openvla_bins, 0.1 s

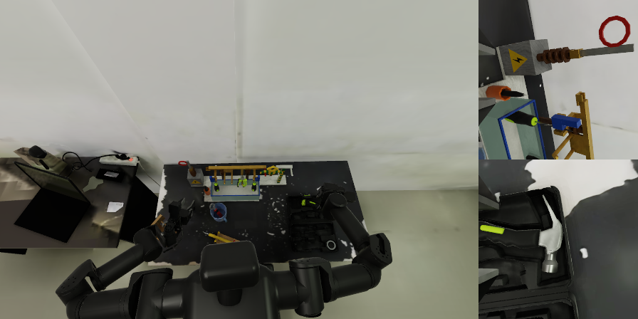R 447 242 1243, 1 46 89, -15 88 -45, 62. L -257 217 1129, 21 -51 83, 97 21 -11, 45. Camera 1300, 0 -47 -89

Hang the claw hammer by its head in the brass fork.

132 128 128 127 131 132 149 128 128 128 128 128 128 111
